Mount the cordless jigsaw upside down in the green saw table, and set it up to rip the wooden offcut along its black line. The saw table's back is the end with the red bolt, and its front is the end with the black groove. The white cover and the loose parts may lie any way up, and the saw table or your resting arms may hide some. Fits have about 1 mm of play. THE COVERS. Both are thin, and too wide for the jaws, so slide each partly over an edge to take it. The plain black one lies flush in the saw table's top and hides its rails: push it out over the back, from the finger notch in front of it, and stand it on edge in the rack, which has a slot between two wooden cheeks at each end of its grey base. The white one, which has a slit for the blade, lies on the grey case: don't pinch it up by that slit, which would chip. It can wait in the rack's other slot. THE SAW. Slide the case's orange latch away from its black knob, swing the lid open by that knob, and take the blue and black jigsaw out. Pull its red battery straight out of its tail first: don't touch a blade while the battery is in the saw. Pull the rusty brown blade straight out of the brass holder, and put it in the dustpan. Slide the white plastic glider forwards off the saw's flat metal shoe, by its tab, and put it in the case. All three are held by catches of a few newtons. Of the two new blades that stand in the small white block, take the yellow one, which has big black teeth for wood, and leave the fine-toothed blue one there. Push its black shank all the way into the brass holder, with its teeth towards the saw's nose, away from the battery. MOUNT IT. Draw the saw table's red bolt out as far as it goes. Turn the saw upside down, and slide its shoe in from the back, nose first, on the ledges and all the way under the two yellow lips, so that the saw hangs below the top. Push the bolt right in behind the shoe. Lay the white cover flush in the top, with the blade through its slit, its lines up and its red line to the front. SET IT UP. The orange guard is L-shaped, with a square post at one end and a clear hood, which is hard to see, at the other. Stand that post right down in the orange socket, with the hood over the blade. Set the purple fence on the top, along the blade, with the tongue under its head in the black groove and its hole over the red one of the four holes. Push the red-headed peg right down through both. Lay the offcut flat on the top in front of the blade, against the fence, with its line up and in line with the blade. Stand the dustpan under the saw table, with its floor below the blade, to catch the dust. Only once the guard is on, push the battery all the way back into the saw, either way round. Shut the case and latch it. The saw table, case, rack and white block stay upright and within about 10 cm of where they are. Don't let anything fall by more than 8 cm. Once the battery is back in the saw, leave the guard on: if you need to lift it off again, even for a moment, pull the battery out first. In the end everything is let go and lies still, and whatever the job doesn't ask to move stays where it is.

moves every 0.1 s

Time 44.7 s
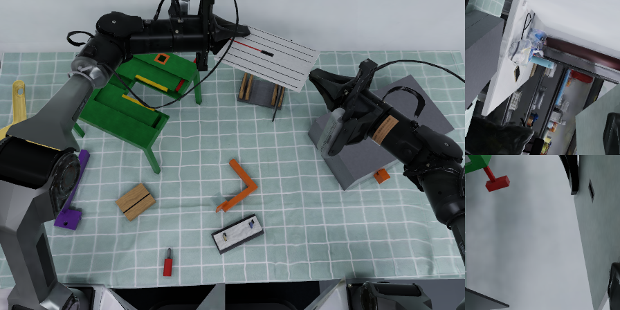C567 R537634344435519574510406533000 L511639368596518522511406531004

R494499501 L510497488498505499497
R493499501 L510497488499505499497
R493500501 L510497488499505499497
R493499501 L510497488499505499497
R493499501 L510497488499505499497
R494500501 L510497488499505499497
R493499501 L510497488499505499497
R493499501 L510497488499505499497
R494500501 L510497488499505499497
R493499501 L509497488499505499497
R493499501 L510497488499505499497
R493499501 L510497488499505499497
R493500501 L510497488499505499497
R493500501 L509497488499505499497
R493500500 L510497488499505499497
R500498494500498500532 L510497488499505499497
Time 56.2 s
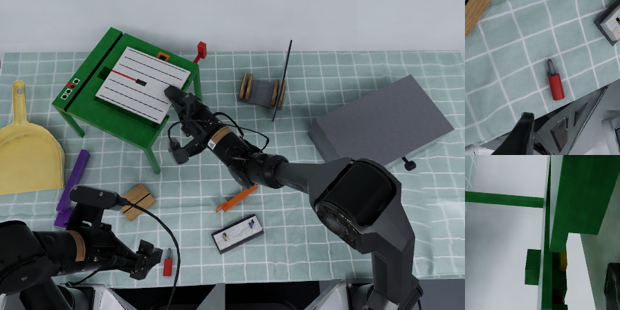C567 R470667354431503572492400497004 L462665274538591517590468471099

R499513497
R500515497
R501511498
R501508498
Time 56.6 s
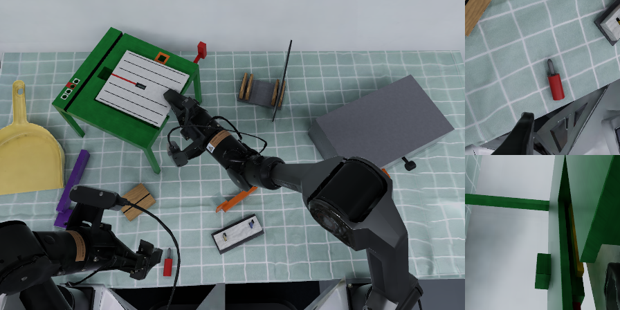C567 R469670354430503572492400496004 L462665274538591517590468471099

R500505496
R499504493
R500505494498501500498
R502507497497501501498
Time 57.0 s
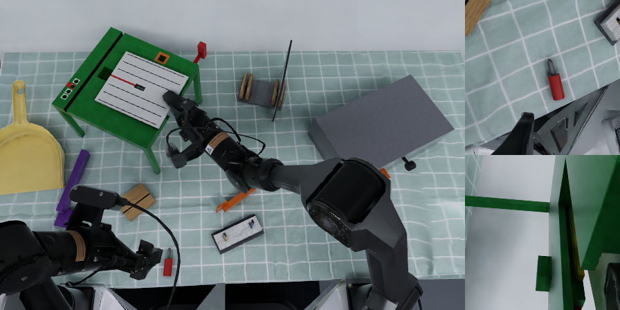C567 R469670353431502572493400496004 L462665274538591517590468471099

R503508498496501502498
R503509499495500502498
R503510499495500502498
R503510498495500502498
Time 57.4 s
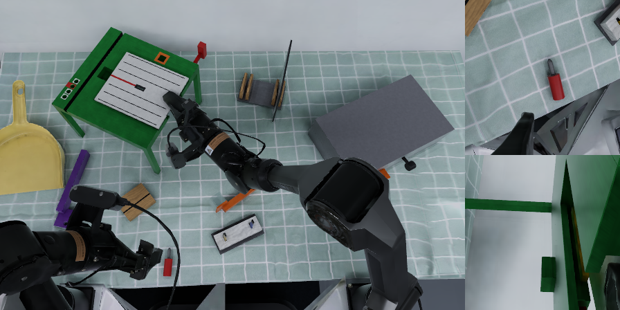C567 R469671353431502572495400498004 L462665274538591517590468471099

R501509499496500502498
R498507499497500501498
R497506500
R495504501
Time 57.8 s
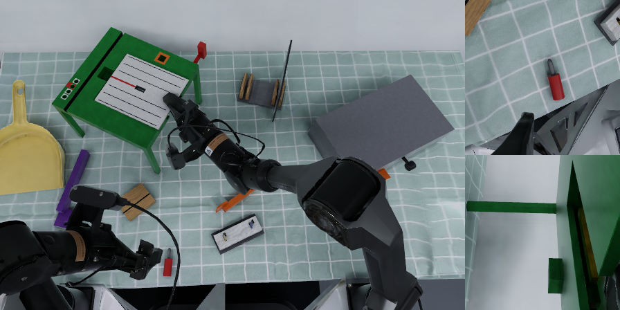C567 R469672353431503572496400500004 L462665274538591517590468471099

R496504501
R497504500
R499504500499499500498
R499504501499500501498
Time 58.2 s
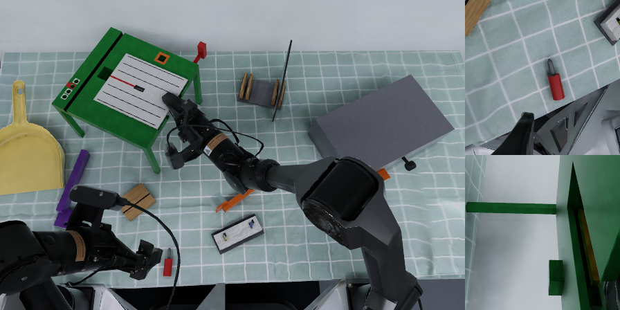C567 R468672353431502572497400500004 L462665274538591517590468471099

R500505502
R501505502
R501504502
R500504501
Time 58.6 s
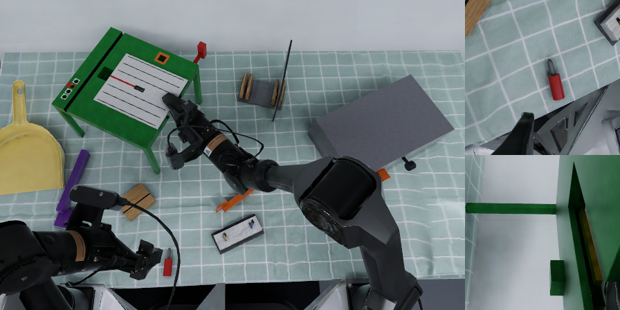C567 R468673353431502572498400500004 L462665274538591517590468471099

R499503501
R499504501
R499503501
R499503500
R499503500
R499502500
R500502500
R500502500
R500502500
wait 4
R500501500500500500517
